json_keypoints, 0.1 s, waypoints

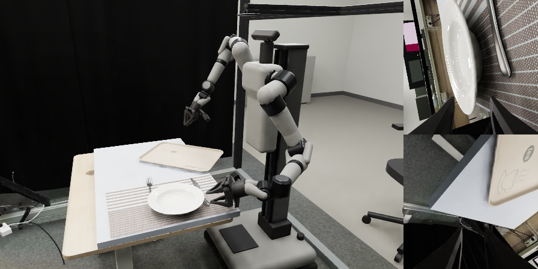R 263 -358 110, 54 5 -84, 60 68 43, 24. L 375 330 55, 80 -46 -39, -34 19 -92, 37. Camera 709 1176 627, -31 -89 -34, -94 33 0
{"right": {"points": [198.1, -363.6, 210.8, 250.2, -372.5, 100.9, 276.2, -342.9, 119.5]}, "left": {"points": [279.6, 385.6, 101.4, 365.9, 335.6, 28.7, 385.1, 324.8, 81.3]}}

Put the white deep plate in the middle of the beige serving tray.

{"right": {"points": [197.9, -364.0, 210.6, 250.2, -372.8, 100.8, 276.3, -343.0, 119.6]}, "left": {"points": [311.4, 369.9, 87.5, 398.4, 319.2, 16.2, 417.1, 308.8, 69.9]}}
